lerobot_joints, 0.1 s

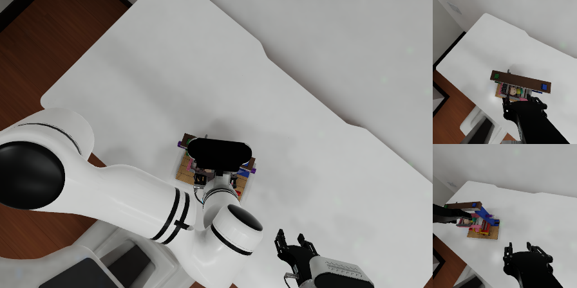R joints 50 52 -3 98 22 0 -96, 342 -230 165, 33 37 -87, 48 -86 -18, 46. L joints -108 -112 -19 -51 -94 76 64, 327 -1 185, 14 22 -97, 60 -79 -9, 59. Camera 319 -14 843, 9 9 -99, 68 -73 0
{"right_j1.pos": 50.5, "right_j2.pos": 52.3, "right_j3.pos": -2.7, "right_j4.pos": 98.2, "right_j5.pos": 21.8, "right_j6.pos": 0.3, "right_j7.pos": -95.7, "right_grip.pos": 75, "left_j1.pos": -107.7, "left_j2.pos": -111.9, "left_j3.pos": -18.6, "left_j4.pos": -50.9, "left_j5.pos": -94.2, "left_j6.pos": 75.6, "left_j7.pos": 64.4, "left_grip.pos": 95}

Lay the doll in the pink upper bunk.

{"right_j1.pos": 50.5, "right_j2.pos": 52.3, "right_j3.pos": -2.7, "right_j4.pos": 98.2, "right_j5.pos": 21.8, "right_j6.pos": 0.3, "right_j7.pos": -95.7, "right_grip.pos": 75, "left_j1.pos": -111.6, "left_j2.pos": -107.9, "left_j3.pos": -21.5, "left_j4.pos": -54.7, "left_j5.pos": -96.4, "left_j6.pos": 79.5, "left_j7.pos": 62.6, "left_grip.pos": 95}
